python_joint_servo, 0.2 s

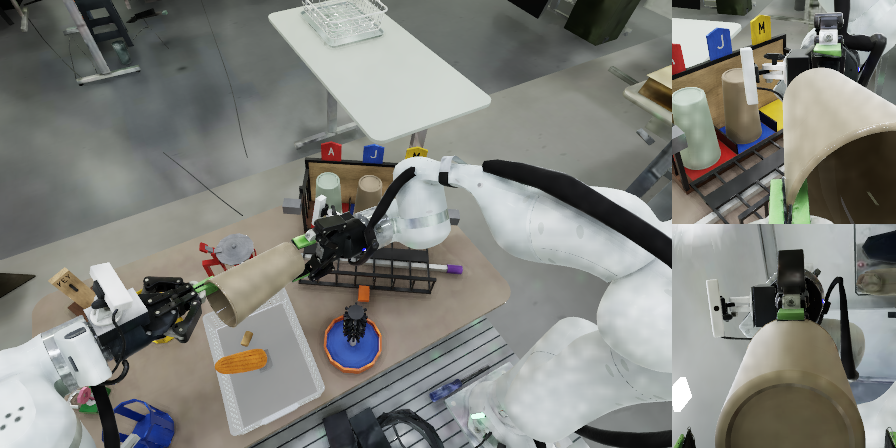R joints 17 -11 -2 -143 105 85 -38, 373 -38 351, -13 96 26, -9 25 -97, 83. L joints -35 -45 10 -150 -79 137 98, 370 107 388, 26 -93 -25, -96 -28 2, 4. Camera 21 49 943, 53 -27 -80, -45 -89 0
right.servo_j([0.300, -0.193, -0.039, -2.503, 1.830, 1.491, -0.671])
right.gripper.move(0.083)
left.servo_j([-0.611, -0.789, 0.180, -2.624, -1.370, 2.387, 1.704])
left.gripper.move(0.004)

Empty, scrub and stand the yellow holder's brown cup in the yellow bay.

right.servo_j([0.308, -0.190, -0.029, -2.497, 1.847, 1.507, -0.667])
left.gripper.move(0.000)
